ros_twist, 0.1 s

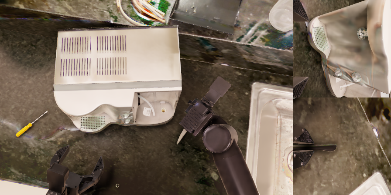R 503 -141 37, 36 -20 -91, -50 -86 -1, 14. L 275 219 126, 82 -13 -56, -14 -99 2, 103. Camera 172 7 1138, 29 5 -96, 18 -98 0

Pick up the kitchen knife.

right_twist: {linear: {x: -0.004, y: 0.001, z: 0.000}, angular: {x: 0.00, y: 0.00, z: 0.00}}
right_gripper: {position: 0.000}
left_twist: {linear: {x: 0.000, y: 0.000, z: 0.000}, angular: {x: 0.00, y: 0.00, z: 0.00}}
left_gripper: {position: 0.103}
